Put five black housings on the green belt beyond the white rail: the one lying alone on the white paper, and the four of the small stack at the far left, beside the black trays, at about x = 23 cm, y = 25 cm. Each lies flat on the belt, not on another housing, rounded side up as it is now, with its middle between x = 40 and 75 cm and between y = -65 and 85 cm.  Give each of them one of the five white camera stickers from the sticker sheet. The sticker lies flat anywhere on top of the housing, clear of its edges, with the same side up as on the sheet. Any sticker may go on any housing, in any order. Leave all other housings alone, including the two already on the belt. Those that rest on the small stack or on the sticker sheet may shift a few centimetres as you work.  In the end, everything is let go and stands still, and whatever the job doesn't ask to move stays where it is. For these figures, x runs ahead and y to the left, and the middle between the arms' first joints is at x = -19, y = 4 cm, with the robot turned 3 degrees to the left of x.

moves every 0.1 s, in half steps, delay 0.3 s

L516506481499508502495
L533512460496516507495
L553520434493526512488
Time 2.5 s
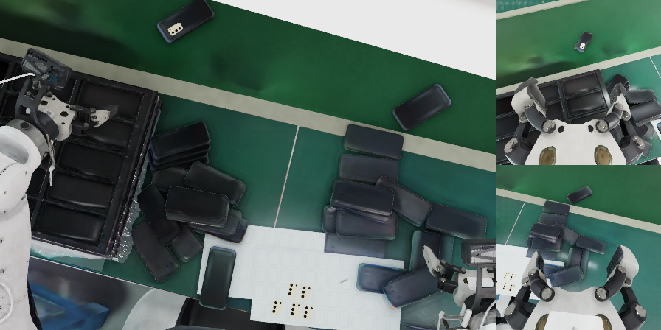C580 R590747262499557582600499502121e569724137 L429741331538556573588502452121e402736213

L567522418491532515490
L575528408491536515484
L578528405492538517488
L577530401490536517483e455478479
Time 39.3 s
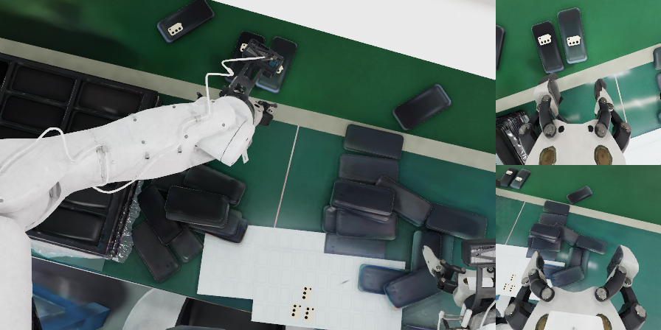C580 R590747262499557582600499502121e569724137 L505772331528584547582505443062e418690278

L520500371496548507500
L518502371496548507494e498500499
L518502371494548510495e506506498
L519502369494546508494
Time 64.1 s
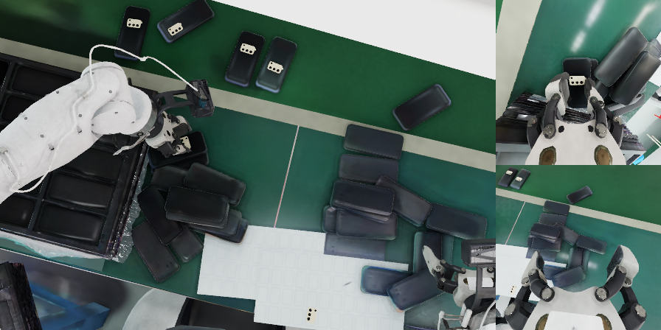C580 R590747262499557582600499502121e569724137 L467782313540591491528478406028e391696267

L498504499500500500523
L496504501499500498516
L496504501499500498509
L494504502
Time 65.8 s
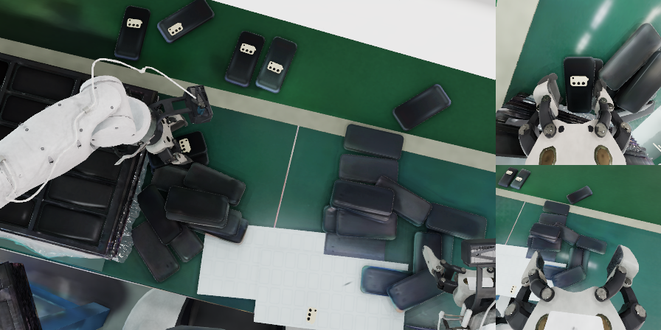C580 R590747262499557582600499502121e569724137 L466786313541591498530484406065e388697265

L503502495498502501492
L506488500501500502492
L509476504501498502492
L523466523508492500490
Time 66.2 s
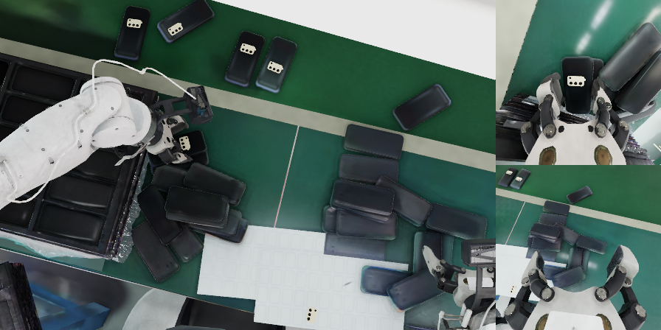C580 R590747262499557582600499502121e569724137 L466786313541591498530484406055e388697265

L530462542515486502490
L523474525511492501490
L516486504
L504496499
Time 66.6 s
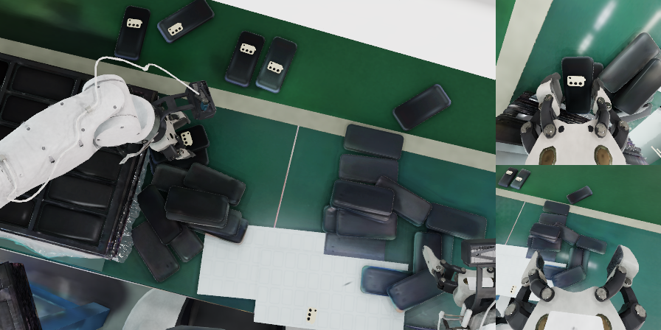C580 R590747262499557582600499502121e569724137 L468782316539592503535488407055e389696266

L504498501
hold
hold
hold
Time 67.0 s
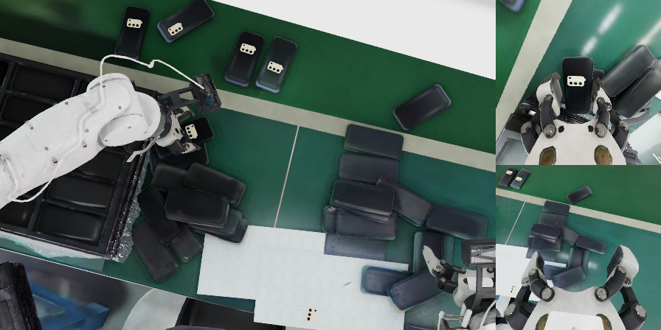C580 R590747262499557582600499502121e569724137 L470780317539592507537491408055e390696266

L509494525504488501490
L513488550509476504490
L522484583512460505490
L528486606514448505490
L533492617513442501490
L532500622510436497490
L532506622509436496490e619528518
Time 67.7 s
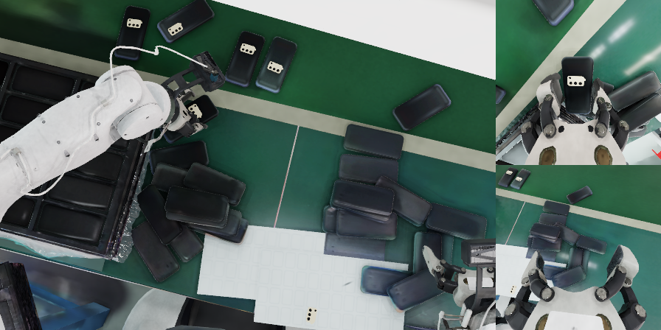C580 R590747262499557582600499502121e569724137 L473778331533592522558499418055e396697269

L534508619507438494490e644518512
L525526586506456492490
L514536560511474493490
L501542535509488496490
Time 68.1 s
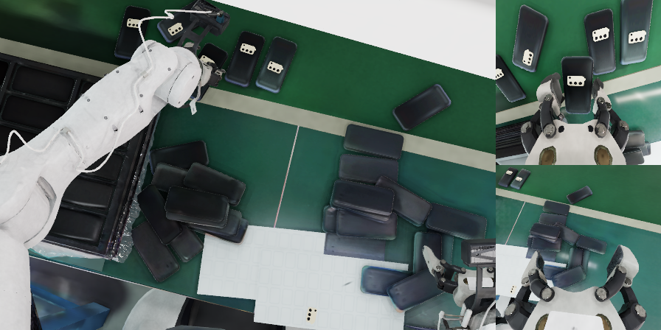C580 R590747262499557582600499502121e569724137 L480778356519589541588503452055e416701273

L500538516506496498490
L498520507502498499514
L498506501500498500512
L498500501500500500508
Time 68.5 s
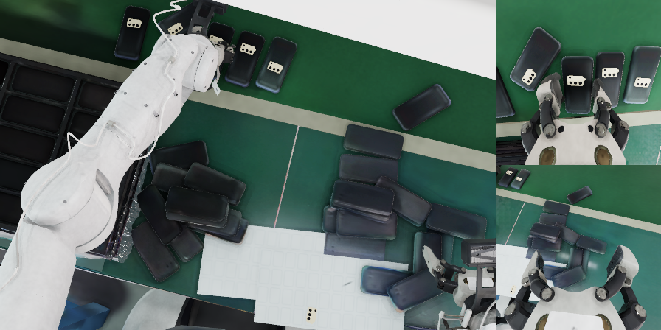C580 R590747262499557582600499502121e569724137 L483785368516585550595501467055e436702273

hold
hold
hold
L500478492
